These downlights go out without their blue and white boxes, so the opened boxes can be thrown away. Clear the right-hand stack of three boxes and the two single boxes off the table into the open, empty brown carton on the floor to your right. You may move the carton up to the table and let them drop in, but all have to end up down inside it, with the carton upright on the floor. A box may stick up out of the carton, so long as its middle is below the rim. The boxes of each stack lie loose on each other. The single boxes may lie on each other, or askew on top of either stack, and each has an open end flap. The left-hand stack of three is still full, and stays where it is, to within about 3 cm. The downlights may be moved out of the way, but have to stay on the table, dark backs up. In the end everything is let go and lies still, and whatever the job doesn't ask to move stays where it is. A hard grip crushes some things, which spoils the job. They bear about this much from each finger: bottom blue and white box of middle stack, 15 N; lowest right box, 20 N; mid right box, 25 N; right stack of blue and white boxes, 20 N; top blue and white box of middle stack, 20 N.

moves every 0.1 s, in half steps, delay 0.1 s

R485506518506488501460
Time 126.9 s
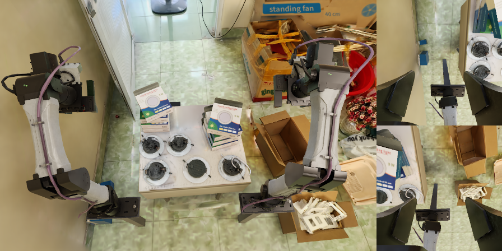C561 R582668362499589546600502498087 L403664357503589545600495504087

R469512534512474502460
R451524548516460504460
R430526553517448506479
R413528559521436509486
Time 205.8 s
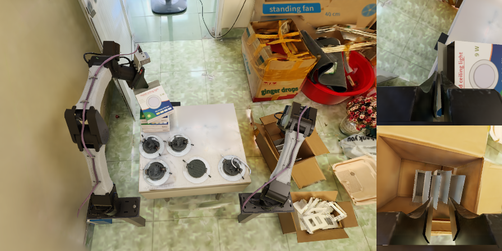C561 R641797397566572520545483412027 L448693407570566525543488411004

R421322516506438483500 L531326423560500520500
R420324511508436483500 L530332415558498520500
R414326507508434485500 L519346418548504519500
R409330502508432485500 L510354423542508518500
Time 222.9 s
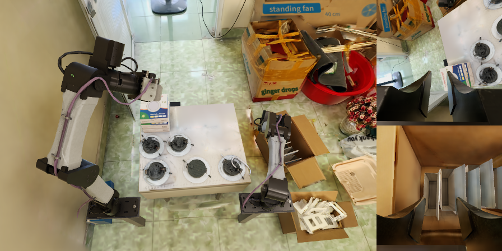C561 R630823410577559522529497404055 L469645361573565521478551417027

R516324563521500497500
R519310565523500495500
R515332551519500496500
R510362532512500498500
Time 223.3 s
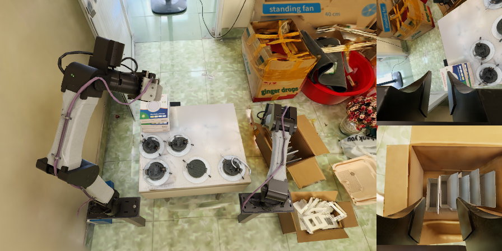C561 R631802413578558524529500404055 L469645361573565521478551417027

R508400517506500499500
R505420509
R507440511
R508450515
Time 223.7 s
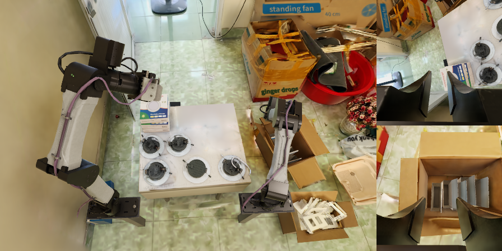C561 R631791414578557525529502404055 L469645361573565521478551417027

R508456519506500499500
R508458519508500499500
R509458521508500499500
R509458521508500499500
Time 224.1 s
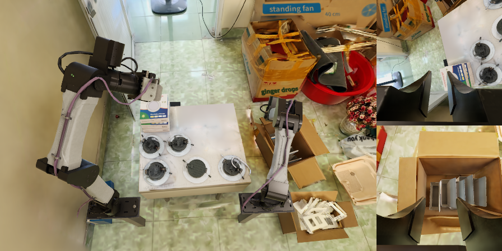C561 R631790413578558524529500404055 L469645361573565521478551417027

R509460523508500499500
R506470519508500499500
R503488510
hold
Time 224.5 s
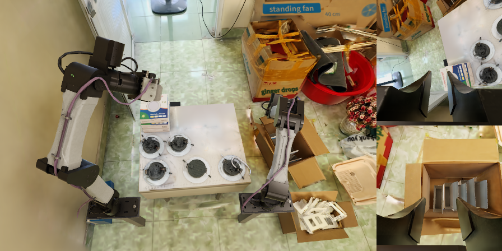C561 R633784415579556526529504404055 L469645361573565521478551417027

R498506502
R498506502
R498506502
R498506502
R498506502
R498506502
R498504502
R498506502
R498504502
R500504502
R500504502
R500504502
R500504502
R500504500
R500506498
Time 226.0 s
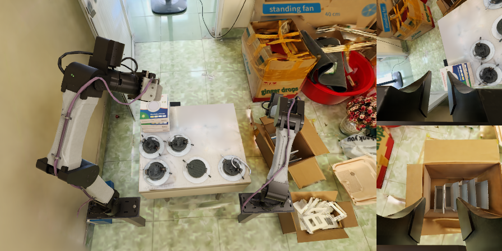C561 R633784416578556526529504404055 L469645361573565521478551417027

R498506498
R500506498
R500506498
R500504498
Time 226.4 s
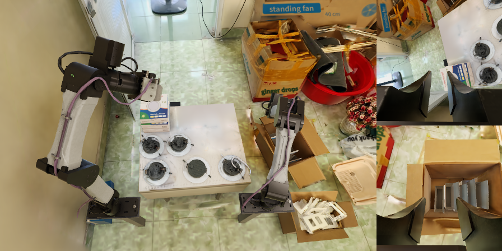C561 R633784416578556526529504404055 L469645361573565521478551417027

done
